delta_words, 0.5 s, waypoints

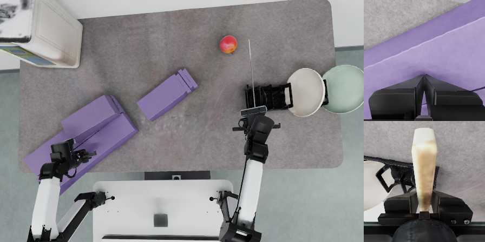R 204 931 69, 20 84 51, -96 26 -6, 19. L -540 987 -82, -4 98 17, -97 1 -24, 0. Camera 1059, -10 99 7, 99 10 0

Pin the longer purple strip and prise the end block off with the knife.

R right 7 down 13 away 6 tipaway 1 tipleft 1 close 19 L left 1 down 3 tipaway 0
